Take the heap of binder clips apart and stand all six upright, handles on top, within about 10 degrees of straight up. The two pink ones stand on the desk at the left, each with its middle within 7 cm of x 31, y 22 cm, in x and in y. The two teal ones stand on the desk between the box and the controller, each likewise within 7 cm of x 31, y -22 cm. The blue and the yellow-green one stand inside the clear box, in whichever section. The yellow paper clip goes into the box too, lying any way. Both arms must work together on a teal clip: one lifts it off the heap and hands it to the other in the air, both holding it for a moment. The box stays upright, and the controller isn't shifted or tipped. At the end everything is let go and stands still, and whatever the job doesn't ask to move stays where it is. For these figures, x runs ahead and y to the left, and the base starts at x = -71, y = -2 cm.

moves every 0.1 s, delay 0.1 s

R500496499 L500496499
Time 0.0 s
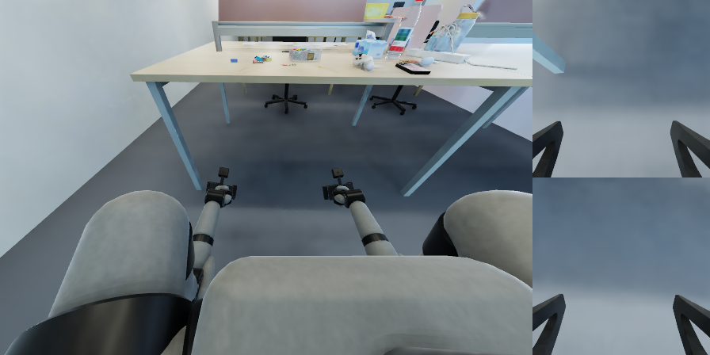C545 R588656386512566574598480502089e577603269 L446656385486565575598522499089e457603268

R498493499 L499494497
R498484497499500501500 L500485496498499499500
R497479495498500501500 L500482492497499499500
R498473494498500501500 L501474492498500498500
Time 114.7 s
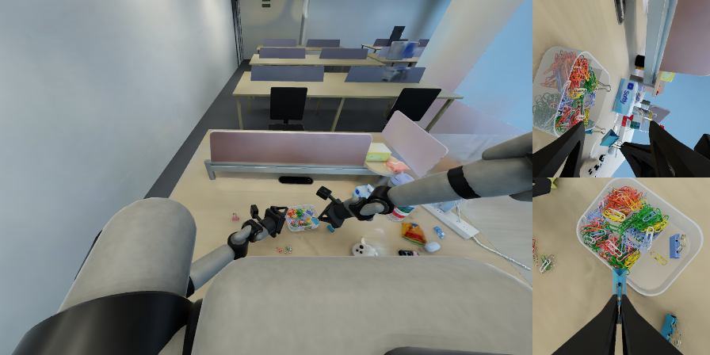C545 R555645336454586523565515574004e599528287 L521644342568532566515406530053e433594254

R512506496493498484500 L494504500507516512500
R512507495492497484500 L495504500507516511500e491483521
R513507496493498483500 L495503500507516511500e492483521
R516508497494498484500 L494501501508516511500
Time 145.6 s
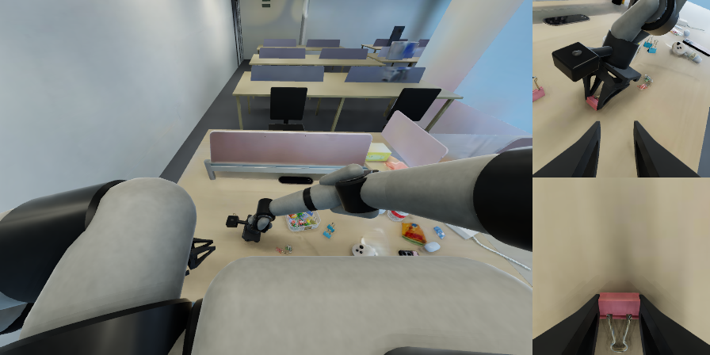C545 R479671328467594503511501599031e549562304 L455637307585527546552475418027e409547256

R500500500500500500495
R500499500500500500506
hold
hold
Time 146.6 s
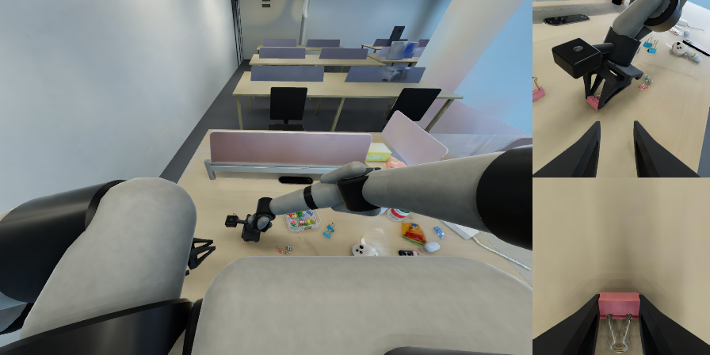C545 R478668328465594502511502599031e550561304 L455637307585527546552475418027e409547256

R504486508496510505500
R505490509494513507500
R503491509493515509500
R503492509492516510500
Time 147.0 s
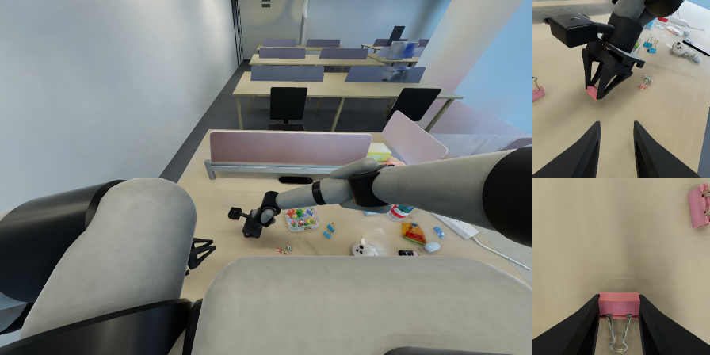C545 R479663330458591501524511596031e556560305 L455637307585527546552475418027e409547256

R503495506492515510500
R503495506492515510500
R503494506492515510500
R503493507492515510500 L503500503500497499500
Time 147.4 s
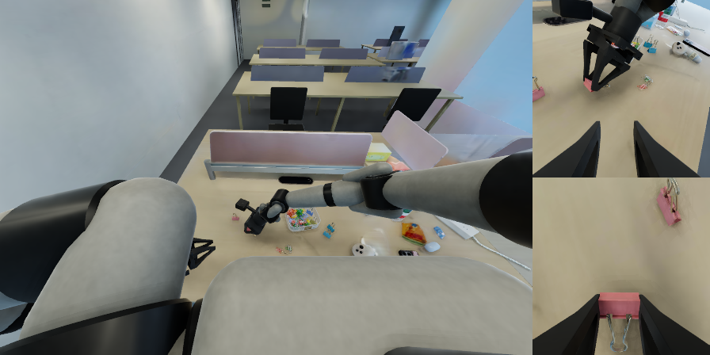C545 R479660333445583501541526588031e563562304 L455637307585527546552475418027e409547256

R503493508492516510500 L506499507500495499500
R503494508491516510500 L511499516500491500500
R503494507491515510500 L519499521500488500500
R503494506492514509500e517514490 L524498527500487500500
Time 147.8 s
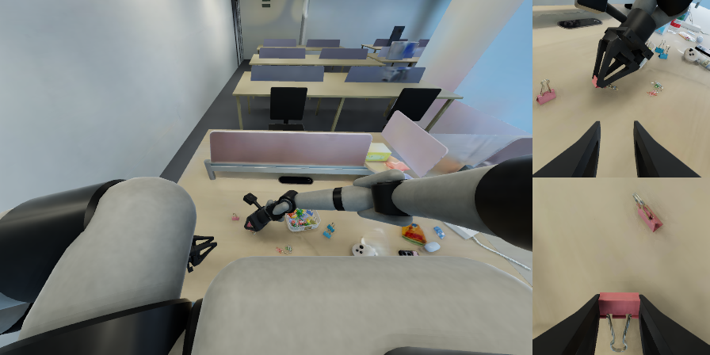C545 R480658336434575504553542574031e569566301 L457637312579527555560476424027e409548256

R503493506493514509500e516514489 L525498529500486500500
R503497502495510506500 L519498520500490500500
R504499502494509505500 L519499520500490500500
R502495506493512508500 L520501524500486501500
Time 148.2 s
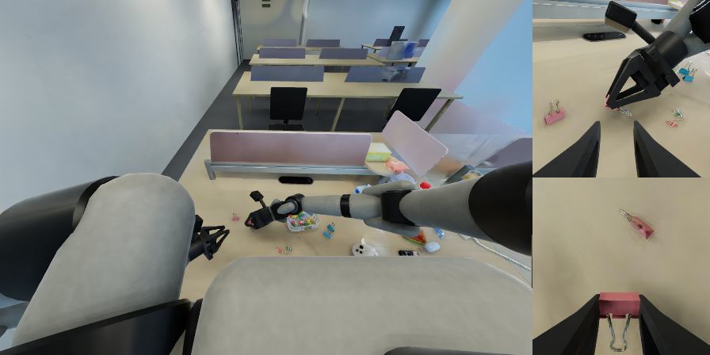C545 R480656337427568509558553562031e574569298 L464636321570526567571476434027e410550257

R501494508495510506500 L520497520501490499500
R503496505494510506500 L522498520500492499500
R503494506493513508500 L520502525499489501500
R503496505495510506500 L517499519501493500500
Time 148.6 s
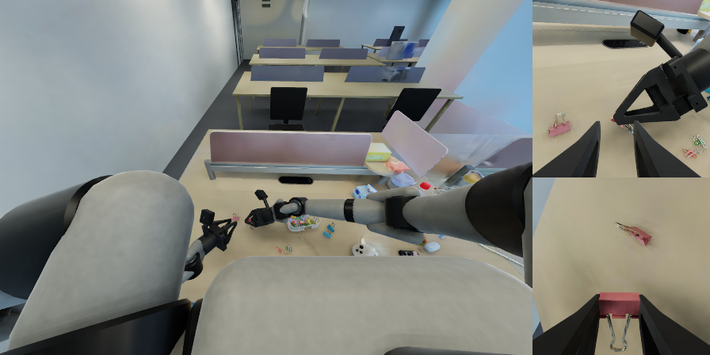C545 R480653339422560515559566547031e576573296 L470637330555527579583476450027e412556260

R504497504495510505500 L517498515501497499500
R503494508493513508500 L511501518500495501500
R503493509492515510500 L511501517501497501500
R505494508491515510500 L508501511
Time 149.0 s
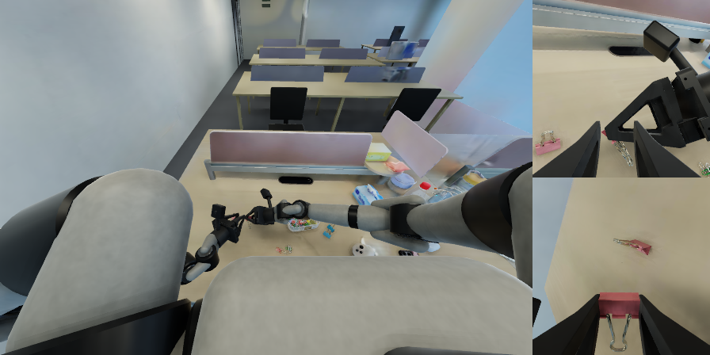C545 R480651342419553523558575531031e579576292 L477637336551526582586474455027e414561262

R504495506491515510500 L501503505e500505497
R504494508492515509500 L500501502e499503495
R504494507491515509500 L501502497
R504494507491515510500 L503504494
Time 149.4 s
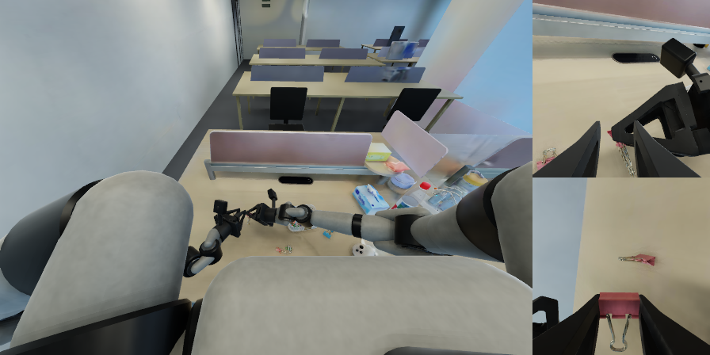C545 R481649344417545533552585513031e581580288 L477636341549524584587476456027e415563262

R505495507492515510500 L502502497
R505495506491515509500 L501502498
R504495507491515509500 L501501498
R503494508492515510500
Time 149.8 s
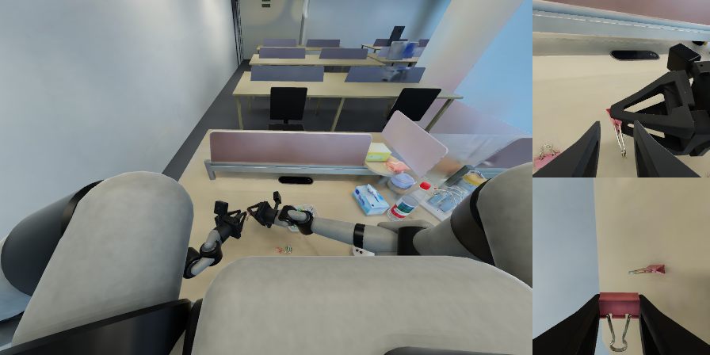C545 R482646347419538545539592493031e583584283 L477637340550525583586476456027e415563262

R504495506492514509500
R504495505492512509500
R504496505494509506500
R504497506495509506500
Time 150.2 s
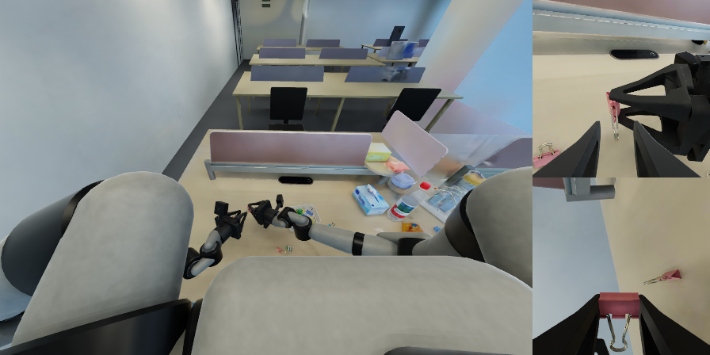C545 R483644350425533557522594476031e582589278 L478637339550526583586476455027e415563262

R503496505494511507500
R502496504495509506500e496512486
R500496502496505504500e496510488
R501498501497502502500
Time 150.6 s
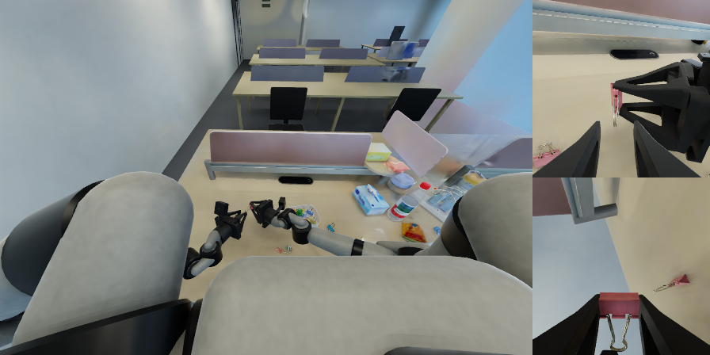C545 R485643352430531564512594467031e582592274 L478637339550526583586476455027e415563262

R498497500
R498496502
R499497502
R499497502
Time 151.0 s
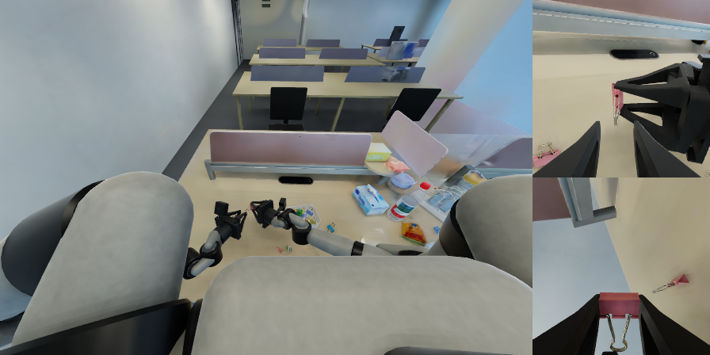C545 R485643352430532565510593465031e581593273 L478637339550526583586476455027e415563262

R499498501
hold
hold
hold
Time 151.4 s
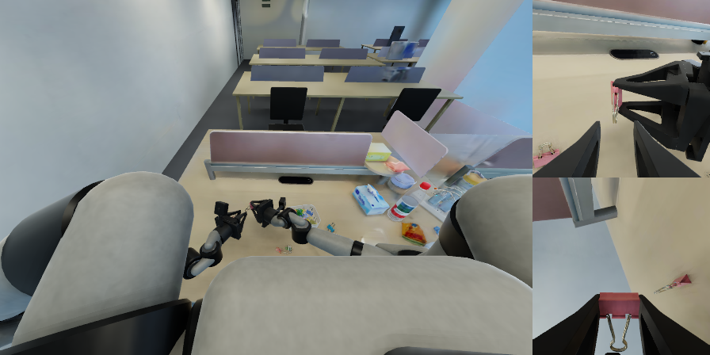C545 R484643352430531564510593465031e581593273 L478637339550526583586476455027e415563262

hold
L501501502499499499500
L503503504
L505504509499499499496
L506505511499499498500
L502504511
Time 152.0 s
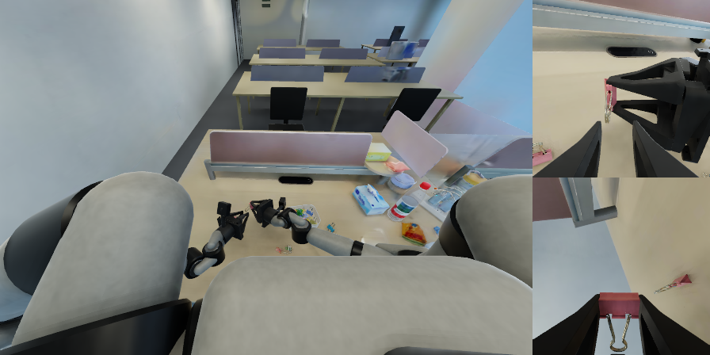C545 R484643352430531564510593465031e581593273 L480638339551527582586475455025e415564262

L501503509
L504502508
L504501509
L503501509
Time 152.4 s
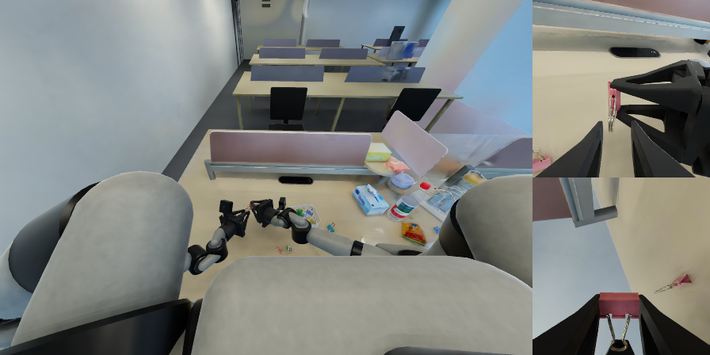C545 R484643352430531564510593465031e581593273 L481640342549527583586474457023e417567263

L503500509500500499495
L503500509500500499495
L502499507500500499495
L500498505e500503497
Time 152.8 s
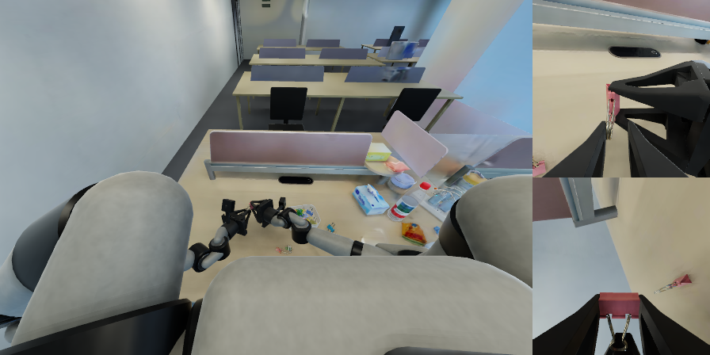C545 R484643352430531564510593465031e581593273 L482641344549527583586474457017e418569264

L500497504e500502497
L502498501
L502500499
hold
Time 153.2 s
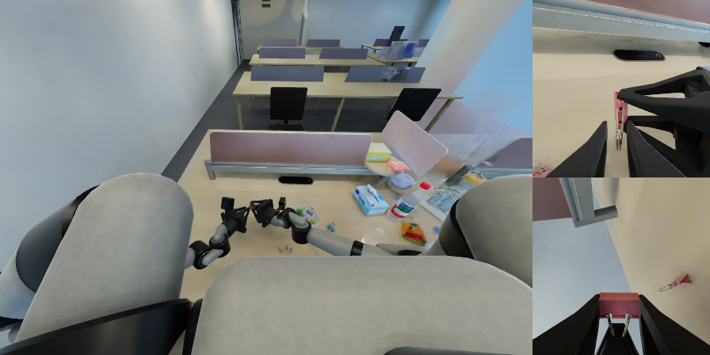C545 R484643352430531564510593465031e581593273 L481641346548527583587474458016e418569263

L501498501500500500495
L500498501500500500495
L499499501500500500495
L500499501500500500495
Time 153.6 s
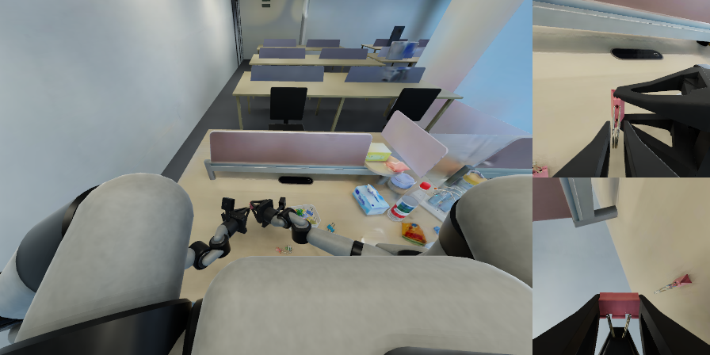C545 R484643352430531564510593465031e581593273 L482641346549527583587474458011e418569263

L500499501500500500495
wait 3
L500499500500500500509
hold
hold
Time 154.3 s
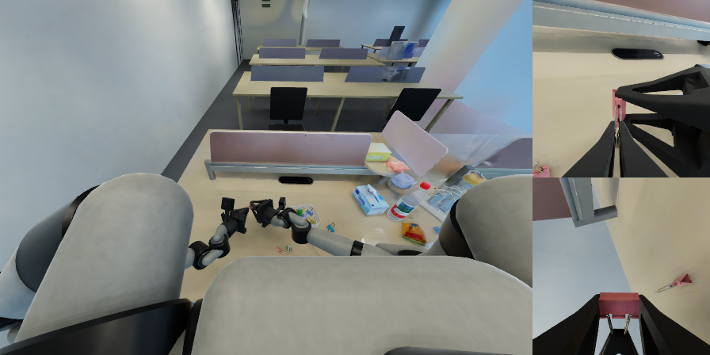C545 R484643352430531564510593465031e581593273 L481641346549527583587474458003e418569263

hold
hold
R501500500501501500514
hold
R500499499500500500496
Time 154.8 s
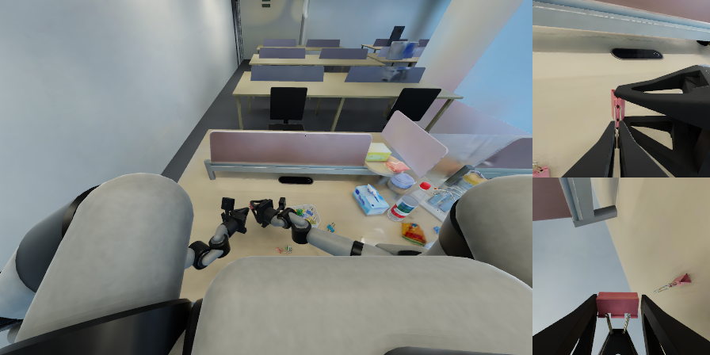C545 R484643352430532564510593465036e581594273 L482641346549527583587474458004e418569263

R501498501500500500492
R501499501500500500504
R501501499500500499508
R502501500500500499516
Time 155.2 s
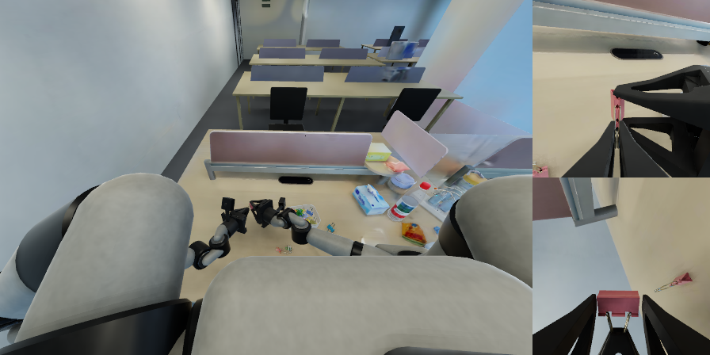C545 R484642352430531564510593465039e581594273 L482641346549527583587474457004e418569263

R502500501500500500513
R505499500500500500508e502502495 L498499498
R507498499e504501494 L497499496
R515499497 L495497492
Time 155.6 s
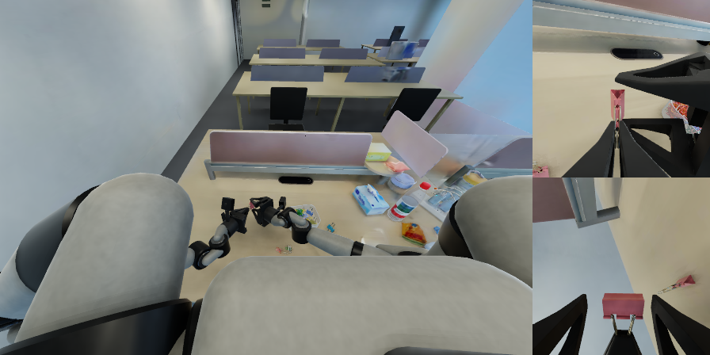C545 R485641353431530565509594466053e582594272 L481641346549527583587474457004e417569263

R522502495500498498500 L493496488
R527501495501496496500 L490498488497502503500
R528500497503494494500 L489500489495503506500
R526497498506490492500 L489501494492505510500e490478498
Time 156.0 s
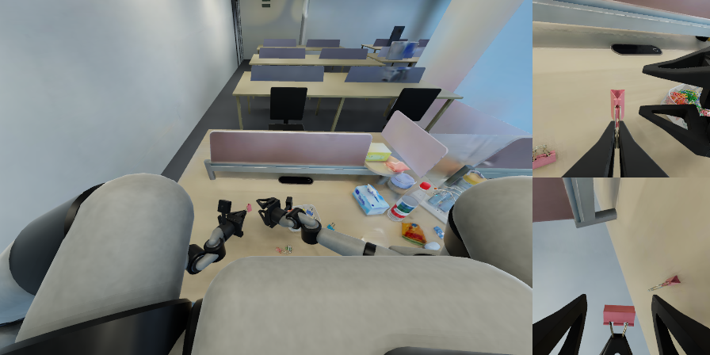C545 R493642350429532563514594468053e588591271 L479640341550531581586475457004e415565262

R525496498508487490500 L487502500490506513500e491476500
R525496498509486489500 L486503502489507514500
R524496497509486488500 L485502503488507514500
R523497495508485488500 L487501503488508513500
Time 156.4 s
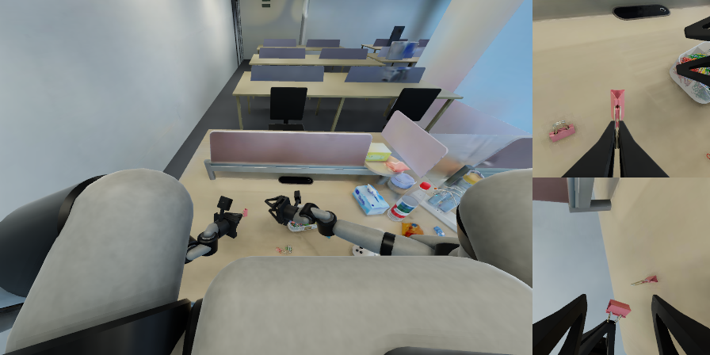C545 R502640350424536553531593481053e596582273 L474643340549552570586484452004e412556263

R522497495508485489500 L489502502489508513500
R524498497509486488505 L489504500488507513500
R524499496508486488505 L490503500488507513500
R524499495507486488500 L490501502488508513500
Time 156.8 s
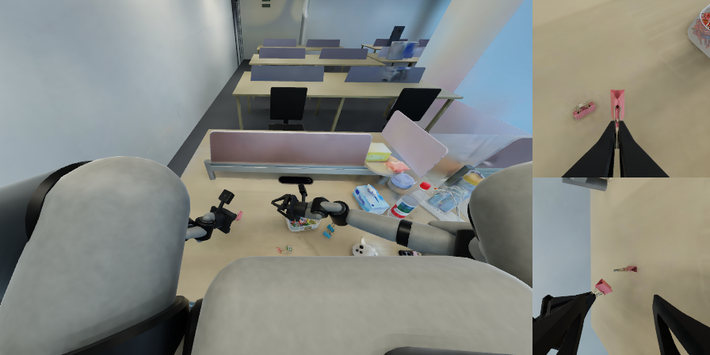C545 R510639348420543541547588500056e602573276 L468646340542573554583492445004e412549266

R525499497508486488500 L492502502488508513500
R526500496508486488500 L492502503489508513500
R526501495508486488500e509483500 L489503503489508513500
R526500496508486488504e508484499 L489503504489508513500
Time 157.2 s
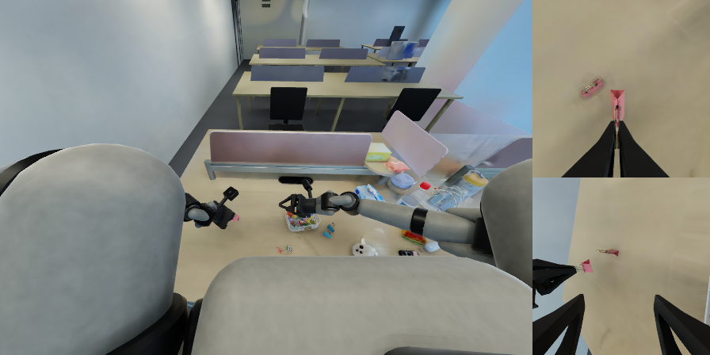C545 R517638346420551532557580518057e605566278 L465647339533587537579496438004e413547270

R526498497508486488505 L490503504489508513500
R523496496508486489500 L491503504489508513500
R523496497508486489500 L491503503489508514500
R523499494507485488500 L491505502489508513500
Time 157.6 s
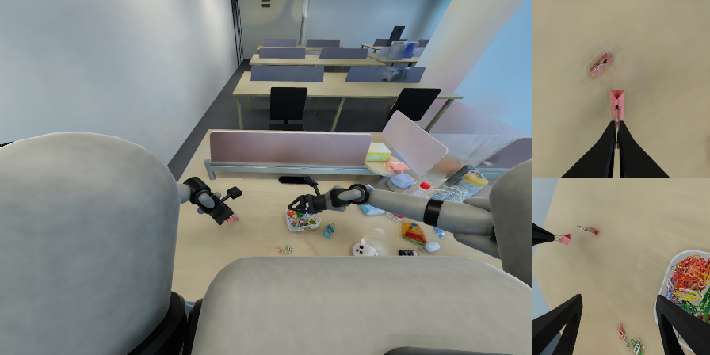C545 R528638344425562522565564542061e608559278 L459650339516597516571500430004e418548278

R523497495507486488500 L492506502489508512500
R523496496508486489500 L494509503492506510500
R524497495508486489500 L497512503494504507500
R525498494507486488505 L499513500496502503500
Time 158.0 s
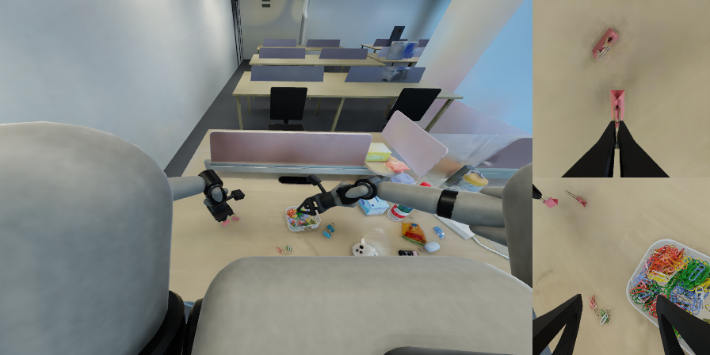C545 R537638342432572514563548562061e610552278 L455654340501600501564500423004e424550285

R524497495507486488505 L499510500
R524497496507486488500 L500505501
R525497496507486488500 L500503499
R525497495507486489500
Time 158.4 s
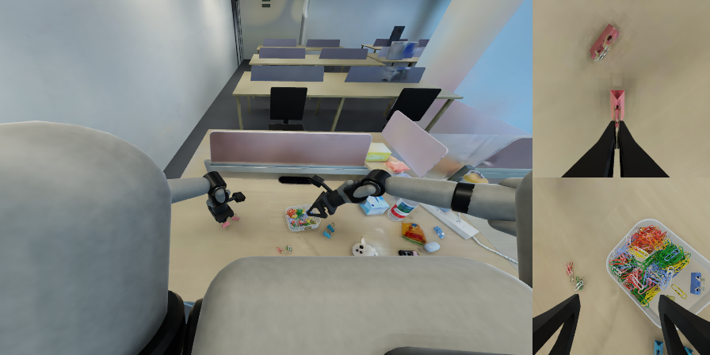C545 R546637340442581509555530578065e612545277 L455657340499600499564500423004e426552287

R524497496508486489500
R522497497508487490500
R519497497506489491500
R516497498505491493500
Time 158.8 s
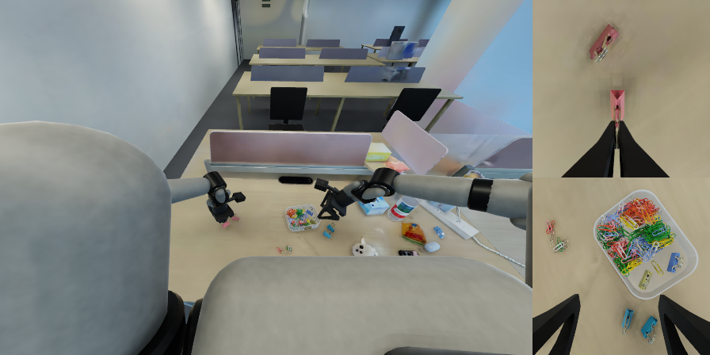C545 R554637339452588508544515589065e613540275 L455657340499600499563500423004e426552287

R512497498504493494505
R510498497503494495505
R509498498503495496500
R509498498503495496500
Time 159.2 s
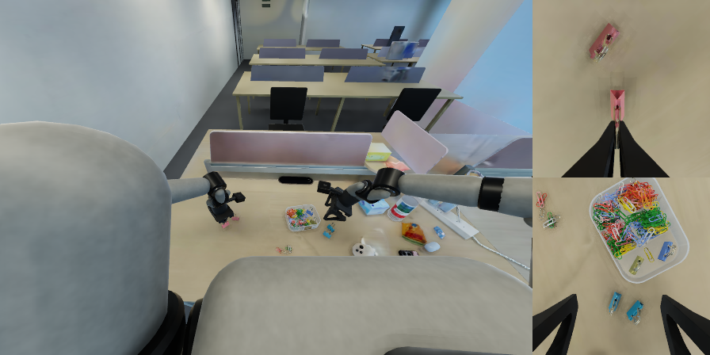C545 R560637338460591509534506594068e613537274 L455657340499600499563500423004e426552287

R507498498502496497500
R506498498501496498500
R507498498502496497500
R506499498501498497500
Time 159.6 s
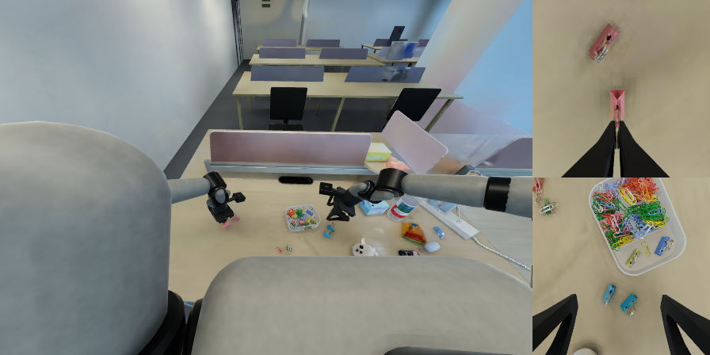C545 R562636338463592509529502596069e614536273 L455657340499600499563500423004e426552287

R502499499
hold
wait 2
L500504500500500500506
L500507500
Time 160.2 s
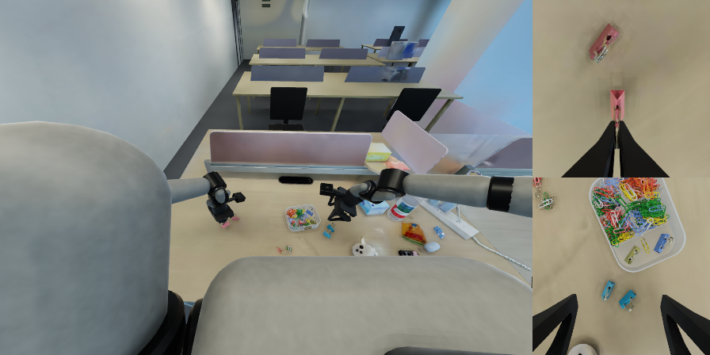C545 R563636337464593510527501596069e614535273 L455657340499600499563500423004e426553287

L500512498
L500514499
L500510499
L501506498
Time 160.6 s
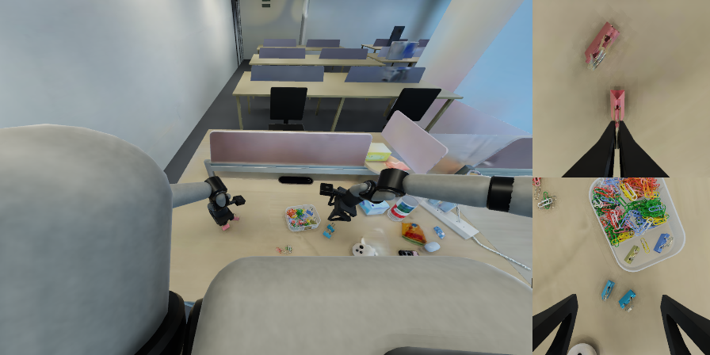C545 R563636337464593510527500596069e614535273 L454662339499600498563500423004e427555288

L502501501
hold
L500500500501500500514
L499499500501500500513
